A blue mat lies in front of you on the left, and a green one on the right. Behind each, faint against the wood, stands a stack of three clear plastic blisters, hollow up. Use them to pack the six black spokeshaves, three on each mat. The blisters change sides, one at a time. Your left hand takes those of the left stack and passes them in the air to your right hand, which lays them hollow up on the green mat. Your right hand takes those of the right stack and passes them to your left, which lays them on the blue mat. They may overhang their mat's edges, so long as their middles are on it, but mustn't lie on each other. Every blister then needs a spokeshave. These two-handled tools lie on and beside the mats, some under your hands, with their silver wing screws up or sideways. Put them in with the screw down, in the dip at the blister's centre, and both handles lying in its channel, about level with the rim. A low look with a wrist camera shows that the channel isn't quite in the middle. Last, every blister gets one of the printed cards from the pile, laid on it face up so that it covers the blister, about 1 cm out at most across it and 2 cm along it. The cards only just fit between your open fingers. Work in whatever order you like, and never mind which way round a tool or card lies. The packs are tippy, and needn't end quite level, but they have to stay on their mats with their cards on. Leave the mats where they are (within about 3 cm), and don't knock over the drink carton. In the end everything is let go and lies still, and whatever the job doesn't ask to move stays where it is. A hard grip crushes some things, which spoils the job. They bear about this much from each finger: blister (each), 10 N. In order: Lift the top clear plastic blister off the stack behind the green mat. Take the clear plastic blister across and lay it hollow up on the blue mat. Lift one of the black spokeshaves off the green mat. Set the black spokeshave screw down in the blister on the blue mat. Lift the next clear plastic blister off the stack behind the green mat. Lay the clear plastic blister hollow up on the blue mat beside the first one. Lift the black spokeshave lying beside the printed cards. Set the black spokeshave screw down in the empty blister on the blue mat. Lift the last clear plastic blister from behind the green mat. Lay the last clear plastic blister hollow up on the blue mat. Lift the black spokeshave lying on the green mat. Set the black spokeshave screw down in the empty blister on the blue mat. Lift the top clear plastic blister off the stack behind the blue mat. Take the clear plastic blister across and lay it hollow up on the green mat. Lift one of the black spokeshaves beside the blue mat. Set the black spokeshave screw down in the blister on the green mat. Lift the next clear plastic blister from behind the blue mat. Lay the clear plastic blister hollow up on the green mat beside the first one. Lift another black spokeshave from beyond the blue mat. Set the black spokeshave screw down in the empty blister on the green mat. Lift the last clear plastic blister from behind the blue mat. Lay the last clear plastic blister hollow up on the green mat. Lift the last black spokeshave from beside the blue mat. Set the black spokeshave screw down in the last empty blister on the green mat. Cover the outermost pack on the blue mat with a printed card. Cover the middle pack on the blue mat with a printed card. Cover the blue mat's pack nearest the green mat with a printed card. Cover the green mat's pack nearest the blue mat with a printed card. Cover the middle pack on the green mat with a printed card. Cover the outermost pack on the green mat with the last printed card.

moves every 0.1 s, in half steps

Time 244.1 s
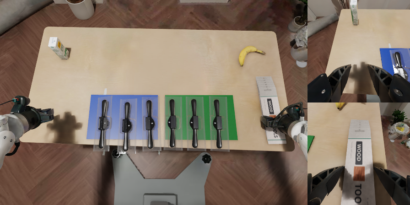C573 R629710300502586550600496502079e619612203 L394680300500586550600500500042e384602193

hold
hold
hold
R498500500500500500488
R500500500500500500488
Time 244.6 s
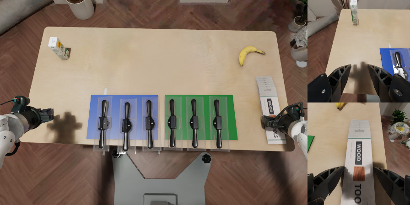C573 R629710300502586550600496502074e619612203 L394680300500586550600500500042e384602193

R500500500500500500493
R500500500500500500493
R500500500500500500493
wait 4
R500496500
R500492500
R496474498
R496454500
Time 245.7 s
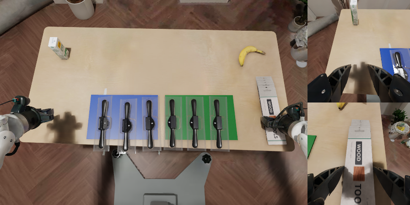C573 R628708299502587549600496502074e620611201 L394680300500586550600500500042e384602193

R480434503
R464424504
R436422504
R420422501
